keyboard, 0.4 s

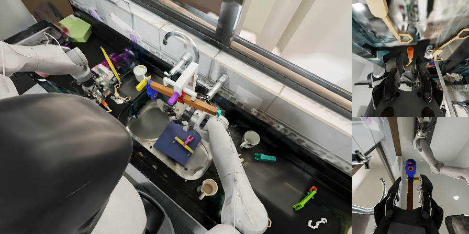R -57 676 430, -84 -8 54, -54 0 -84, 45. L -397 885 556, 19 96 -19, 75 -2 66, 29. Camera 931, 0 89 45, 100 0 0

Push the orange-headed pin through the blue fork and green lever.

L> d8 f26 s6 k1 j2
